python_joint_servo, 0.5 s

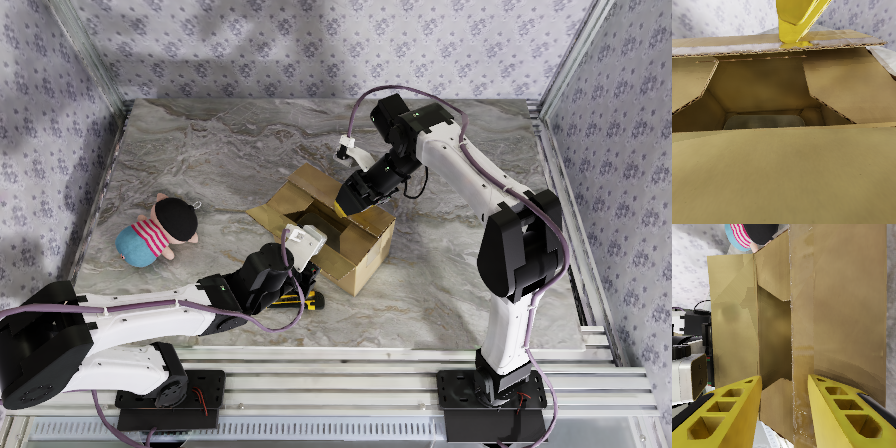R joints 26 110 100 -72 -42 -15, 297 -29 194, -21 64 -74, 62 -50 -61, 37. L joints -59 72 27 16 -16 -8, 233 30 131, 68 -55 -48, -63 -78 -1, 4. Camera -164 -9 923, 51 0 -86, 0 -100 0
right.servo_j([0.461, 1.919, 1.740, -1.257, -0.739, -0.257])
right.gripper.move(0.037)
left.servo_j([-1.024, 1.256, 0.466, 0.275, -0.274, -0.140])
left.gripper.move(0.004)

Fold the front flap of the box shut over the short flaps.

right.servo_j([0.443, 1.895, 1.600, -1.090, -0.702, -0.260])
right.gripper.move(0.014)
left.gripper.move(0.003)
